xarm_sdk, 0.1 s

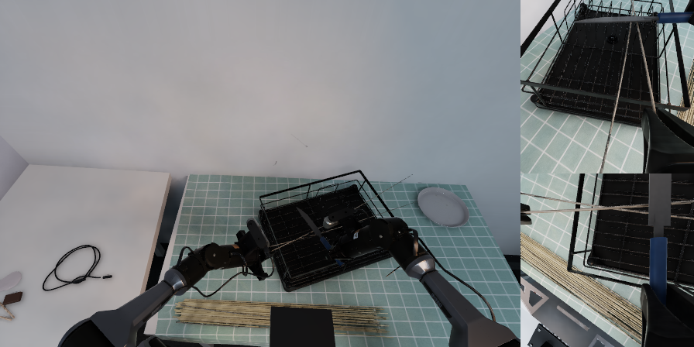R 271 -138 195, 15 33 -93, 50 -84 -21, 15. L 265 45 185, 38 -66 -64, -86 -51 1, 3. Camera -50 53 925, 63 4 -77, 6 -100 0
right.set_servo_cartesian([271.4, -138.1, 195.0, -167.1, -16.7, 26.9])
right.set_gripper_position(126)
left.set_servo_cartesian([265.2, 45.0, 185.3, 179.1, -49.9, -58.7])
left.set_gripper_position(24)

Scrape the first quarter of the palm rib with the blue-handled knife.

right.set_servo_cartesian([266.6, -139.0, 191.3, -166.3, -15.3, 26.6])
right.set_gripper_position(0)
left.set_servo_cartesian([264.8, 44.9, 185.2, 179.1, -49.9, -58.8])
left.set_gripper_position(0)
